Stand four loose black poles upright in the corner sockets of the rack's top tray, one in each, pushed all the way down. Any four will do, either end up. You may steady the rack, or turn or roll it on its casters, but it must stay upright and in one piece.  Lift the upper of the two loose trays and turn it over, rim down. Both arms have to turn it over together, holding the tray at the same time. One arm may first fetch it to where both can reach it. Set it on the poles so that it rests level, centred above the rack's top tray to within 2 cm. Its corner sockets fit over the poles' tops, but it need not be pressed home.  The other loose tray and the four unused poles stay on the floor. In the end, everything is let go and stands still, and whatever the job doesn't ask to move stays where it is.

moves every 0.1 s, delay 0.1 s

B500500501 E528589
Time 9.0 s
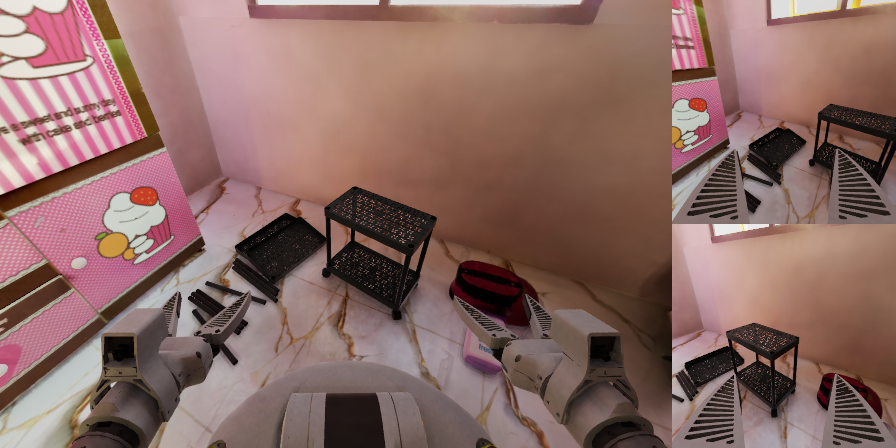C539 R572608327500535594600498501119e552559165 L443605328500532595600499501119e459560165 E501541

E528587
E511544
E500509
hold
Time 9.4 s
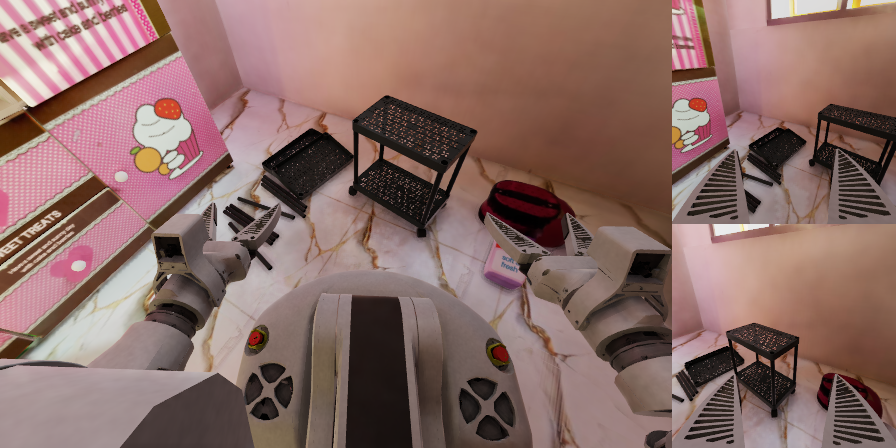C555 R580601323506535594600498495119e550553163 L451599332506532595600499494119e457553168 E505555

hold
B504503495
B509505490
B513507486
B516509484
B518510483
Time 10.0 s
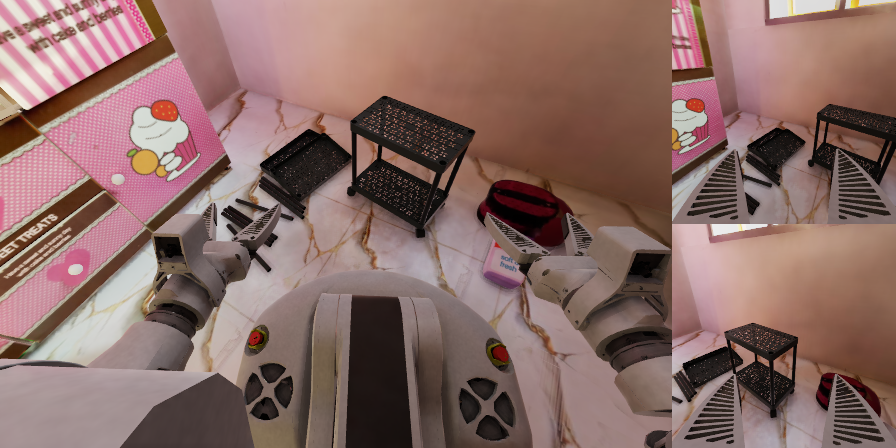C556 R580606322507535593600498493119e547557163 L452603333508532594600499492119e454558169 E505555

B519511483
B519511483
B519512483
B519512483
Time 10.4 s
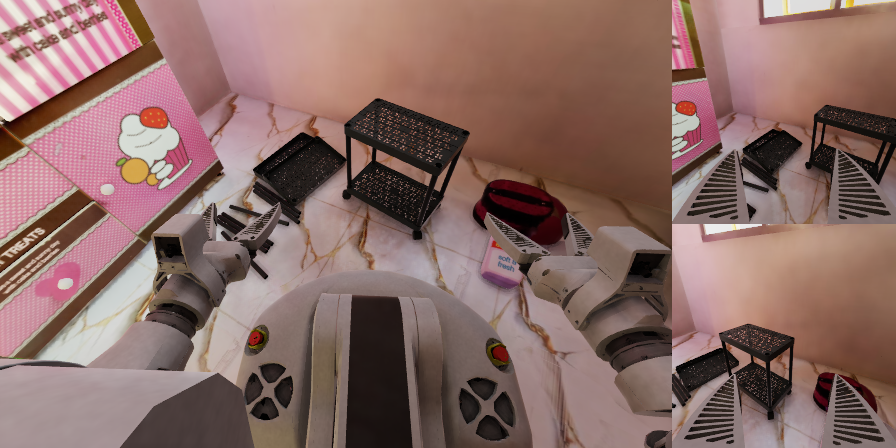C555 R575601320508535593600498492119e541552160 L446598332508532594600499492119e448553167 E505555

B519512482
B519511482
B519511483
B519511483
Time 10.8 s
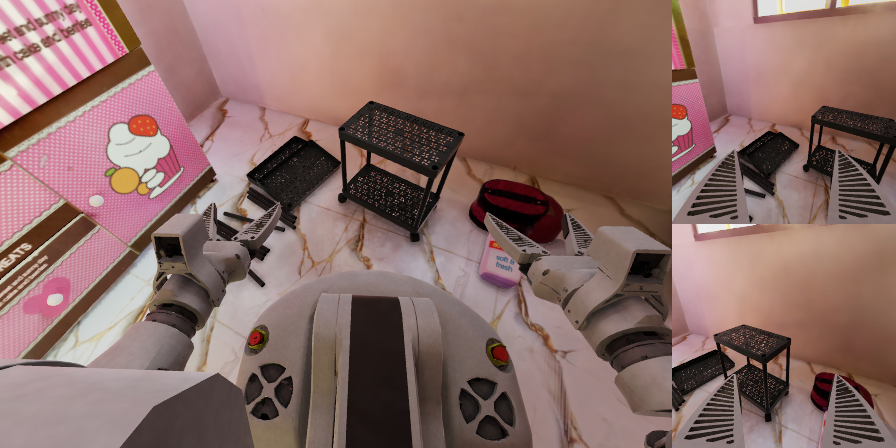C556 R578605323506535593600498494119e548557163 L450602333506532594600499494119e455557168 E505555

B519511483
B519511482
B519512482
B519512483
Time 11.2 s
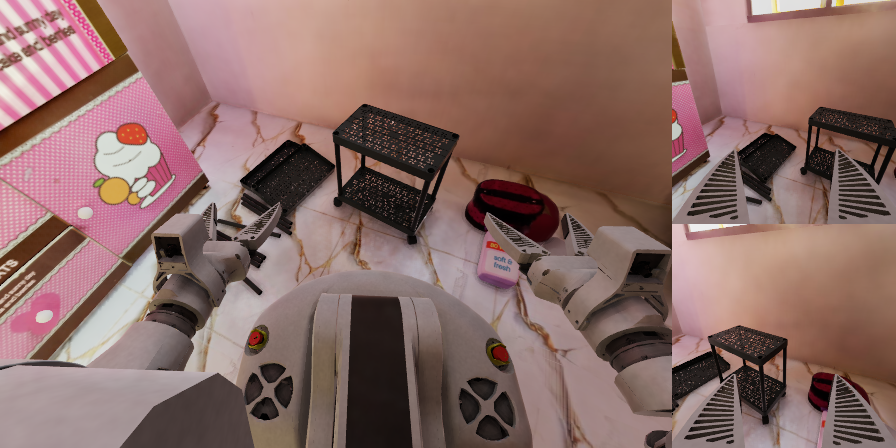C555 R575607323507535593600498493119e542558164 L446604335507532594600499492119e448559170 E505555

B519512483
B519512483
B519511483
B519511482
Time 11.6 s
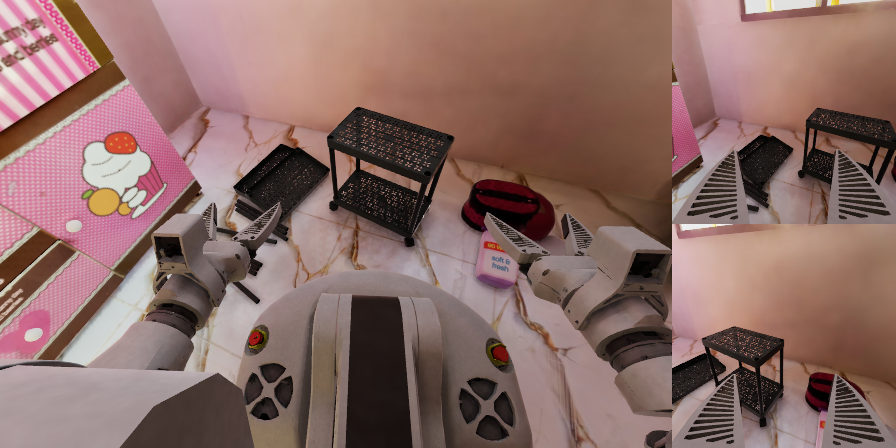C555 R579605322508535593600498492119e545557162 L450602334508532594600499492119e452557170 E505555

B519511482
B519511482
B519511483
B519512483
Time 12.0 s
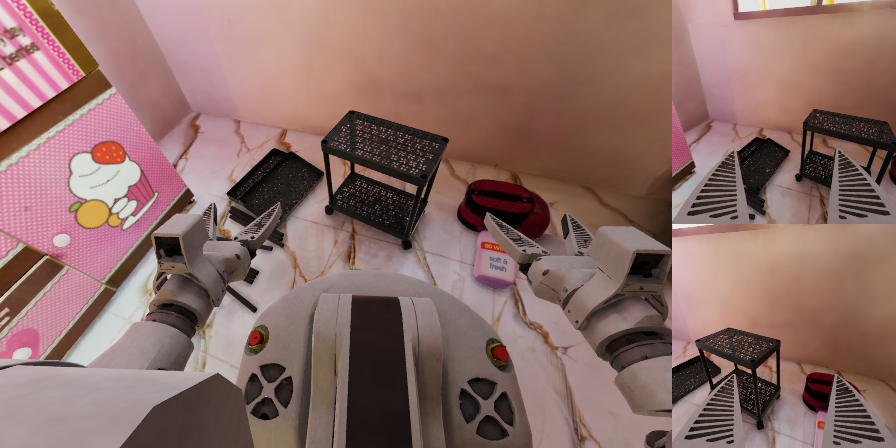C555 R577601326506535593600498494119e546553166 L448599335506532594600499493119e453553171 E505555

B518512483
B518512483
B518512482
B519511482
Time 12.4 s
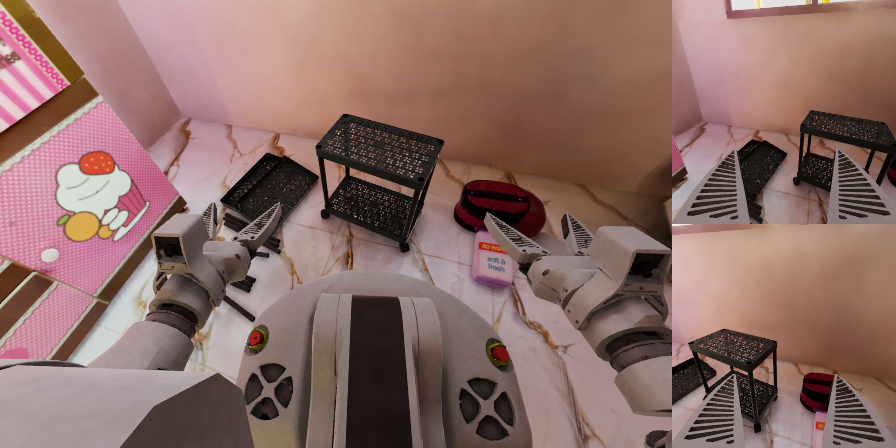C556 R583606325506535593600498494119e551558165 L454603335507532594600499493119e458558171 E505555

B519511482
B519511483
B519511483
B519512483
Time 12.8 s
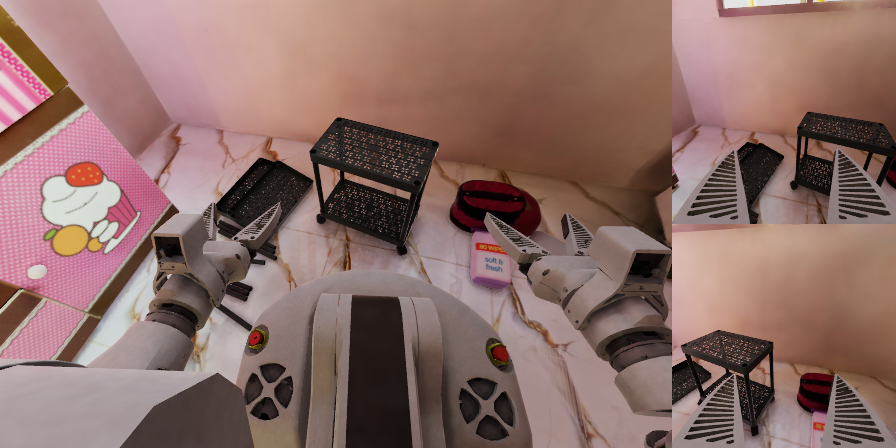C555 R580603323507535593600498493119e547555163 L451600334507532594600499492119e454555170 E505555

B519512483
B519512483
B519512483
B518512483
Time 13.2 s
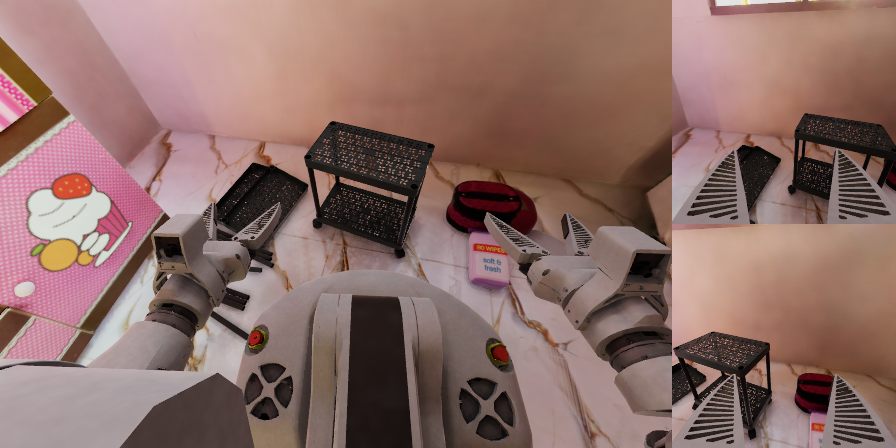C555 R581606326507535593600498494119e550558166 L453603336507532594600499493119e456558172 E505555

B518511483
B518511482
B518511482
B519512482
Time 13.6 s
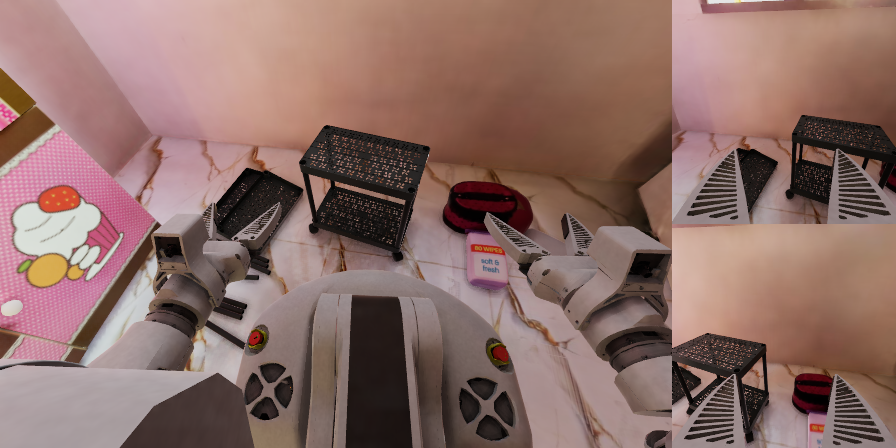C555 R579604322508535593600498492119e545555163 L450601334508532594600499492119e452556170 E505555

B519512483
B519512483
B519512483
B519512483
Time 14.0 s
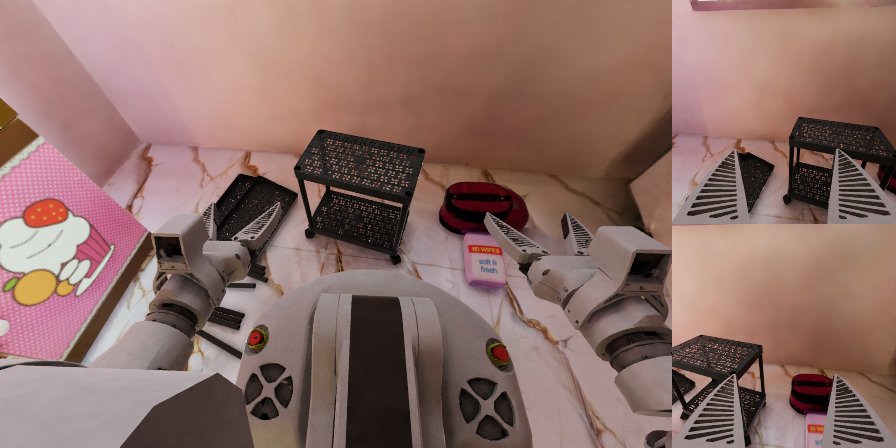C556 R578605321506535593600498494119e546557162 L449602331507532594600499493119e453557167 E505555

B519512482
B518512482
B518511482
B518511483
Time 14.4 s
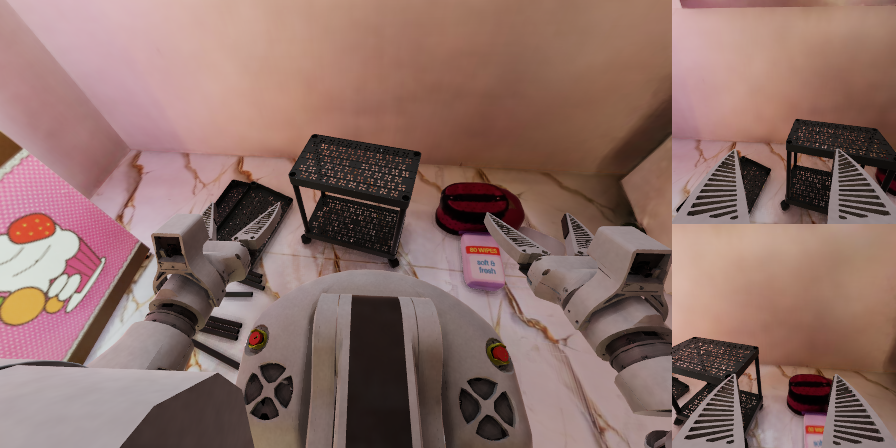C556 R579608320507535593600498494119e547560160 L450605331507532594600499493119e454560166 E505555

B518511483
B519512483
B519512483
B519512483
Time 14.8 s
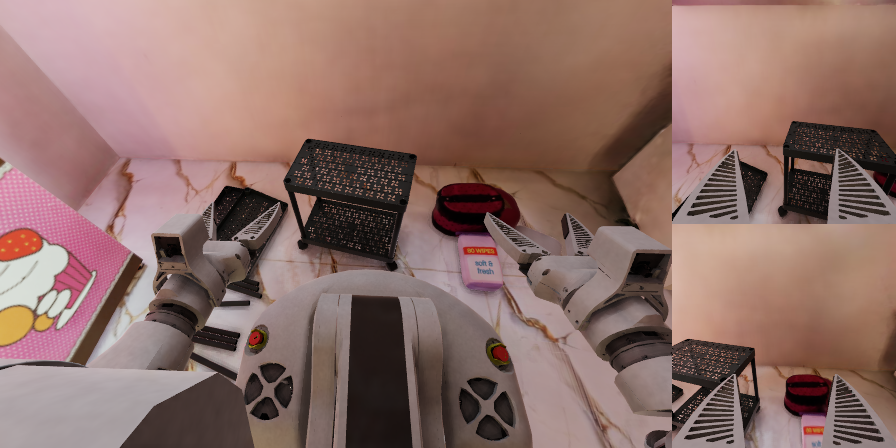C555 R580600323507535593600498493119e548552163 L452598333507532594600499493119e455553169 E505555

B519512483
B518512482
B518512482
B518512482
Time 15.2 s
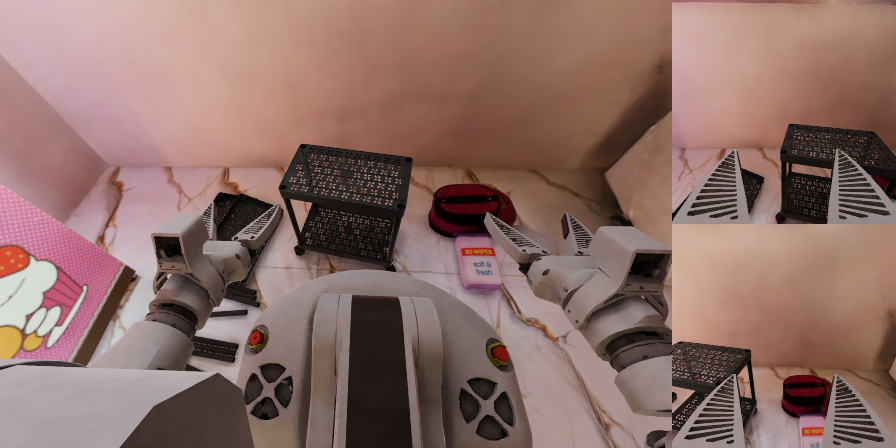C556 R581603324506535593600498494119e551555164 L453600333506532594600499494119e458555169 E505555

B518511483
B514509488
B510507493
B506504497
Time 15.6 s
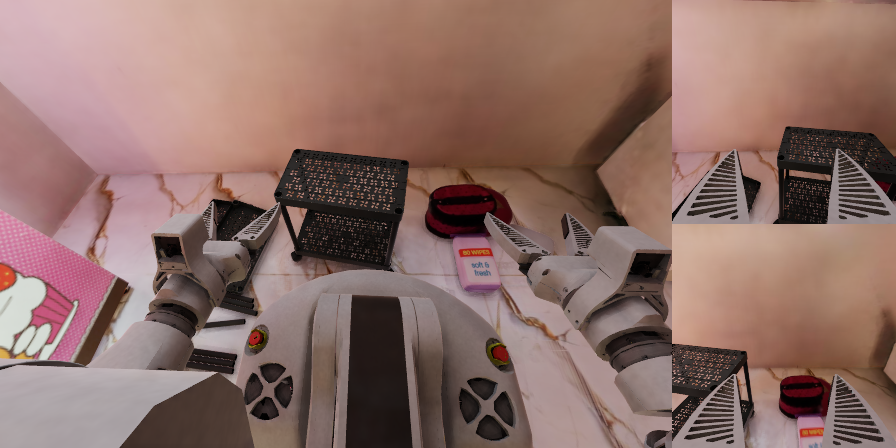C555 R578606325505535594600498495119e548557165 L449603334505532595600499494119e455558170 E505555

hold
hold
hold
hold
L494511494497503504460
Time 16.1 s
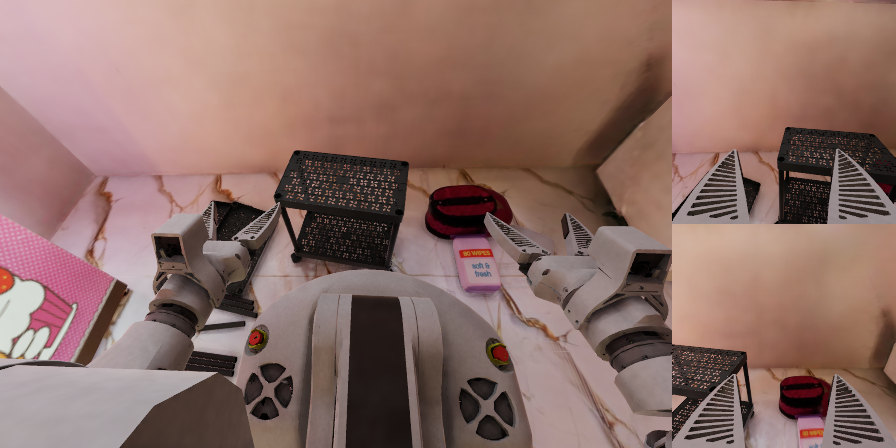C555 R579605323507535593600498493119e547556163 L450602333507532594600499493119e452556169 E505555

L488521488495507508460
L482536478491512513460e452487497
L476546472488516516461e441482498
L476551469486518518471
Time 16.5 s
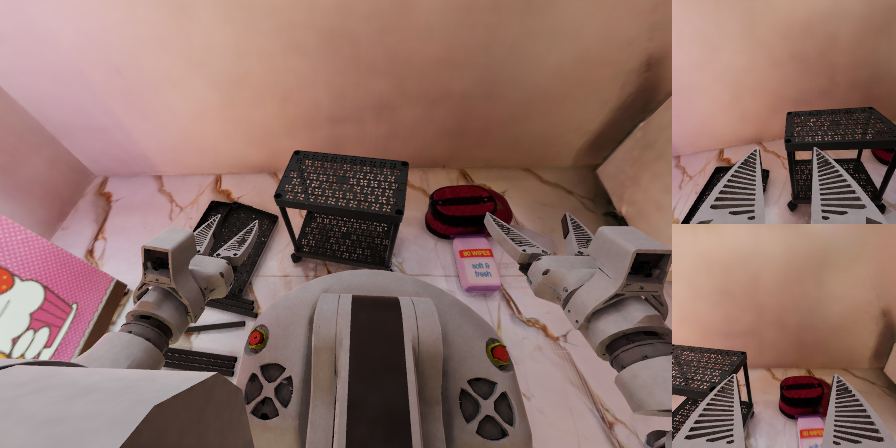C555 R579605323507535593600498493119e547556163 L442611327512542590597513481054e442553168 E505555

L475552469486517518494
L473552468486517519500
L472551468487517519500
L472550468487517519500
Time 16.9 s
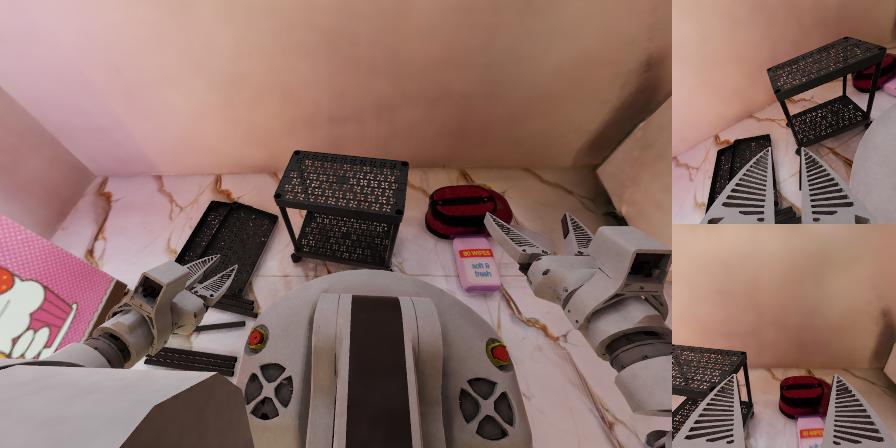C555 R579605323507535593600498493119e547556163 L431632314518562576583531454035e424547170 E505555

L471551468487517519500
L471550469487518519500
L470549468486518519500
L470549469486517519500
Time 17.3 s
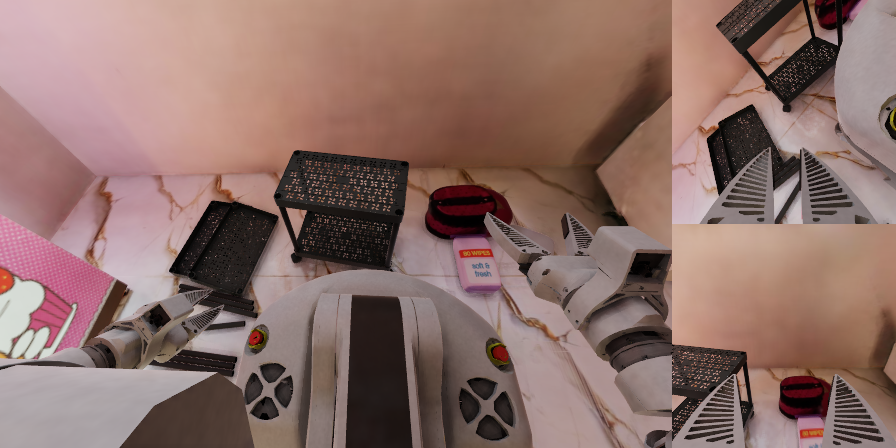C555 R579605323507535593600498493119e547556163 L419652302515580559559540430035e409543177 E505555

L469550468487517518500
L469549468487517518500
L469549468487517519500
L468548469487516520500
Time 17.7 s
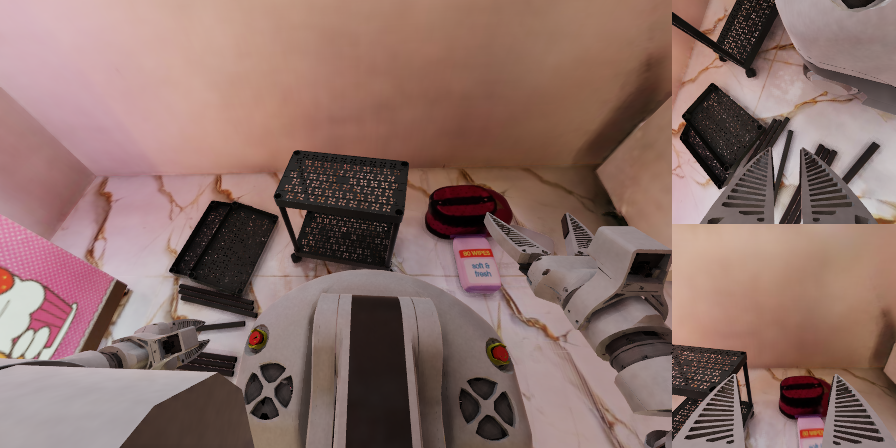C555 R579605323507535593600498493119e547556163 L407672288504592540529537412035e397542187 E505555

L466547471487516519500
L465546473487517519500
L464546474488517520500
L463545477488516520500
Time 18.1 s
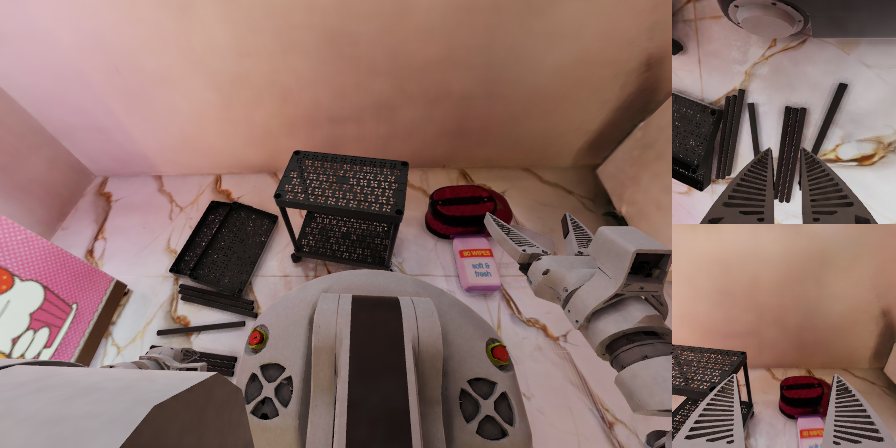C555 R579605323507535593600498493119e547556163 L395693274486596522497522403035e390548201 E505555

L461544479488516520500
L466543490492513516500
L472542498495509512500
L480537505498505507500
